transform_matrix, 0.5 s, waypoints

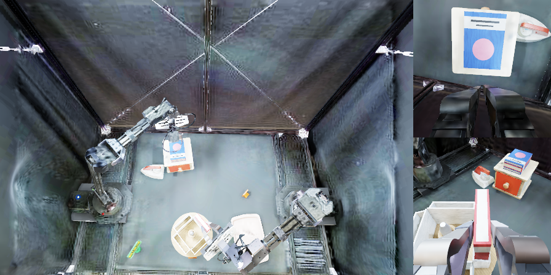R -129 -5 274, 62 57 -55, 68 -74 0, 18. L 313 155 222, -3 -1 -100, -22 98 0, 0. Camera -224 9 1256, 44 -1 -90, 1 -100 2
right matrix: 0.403 0.677 0.617 -0.129 0.371 -0.736 0.566 -0.005 0.837 0.001 -0.547 0.274; gripper: 0.018
left matrix: -0.975 -0.221 -0.035 0.313 -0.221 0.975 -0.009 0.155 0.036 -0.001 -0.999 0.222; gripper: 0.000

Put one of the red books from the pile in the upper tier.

right matrix: 0.396 0.673 0.624 -0.129 0.379 -0.739 0.557 -0.005 0.836 0.016 -0.548 0.266; gripper: 0.032
left matrix: -0.975 -0.218 -0.033 0.313 -0.218 0.976 -0.005 0.155 0.033 0.002 -0.999 0.222
